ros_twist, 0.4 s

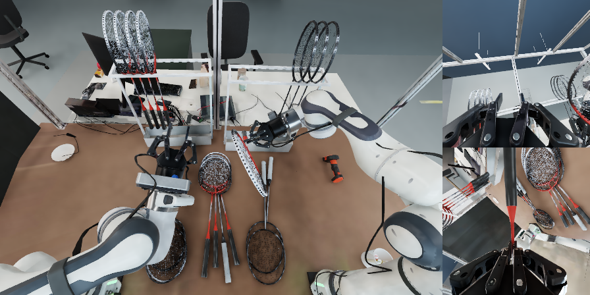R 499 -112 465, -26 87 -42, -62 -48 -62, 8. L 370 119 692, 88 -16 45, -9 -98 -18, 46. Camera 6 8 1116, 58 -2 -81, 1 -100 3

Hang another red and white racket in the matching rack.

right_twist: {linear: {x: 0.063, y: 0.135, z: 0.238}, angular: {x: 0.47, y: 0.50, z: -0.33}}
right_gripper: {position: 0.000}
left_twist: {linear: {x: -0.134, y: -0.055, z: 0.067}, angular: {x: 0.07, y: -0.15, z: -0.39}}
left_gripper: {position: 0.046}
